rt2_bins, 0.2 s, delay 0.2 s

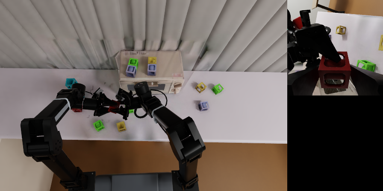R 339 92 189, -1 92 -40, -93 13 33, 45. L 339 100 191, 1 -92 -40, -26 38 -89, 51. Camera 56 -47 960, 41 -1 -91, -1 -100 0

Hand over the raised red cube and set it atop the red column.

0 128 128 128 128 128 128 179 127 128 127 128 129 128 181
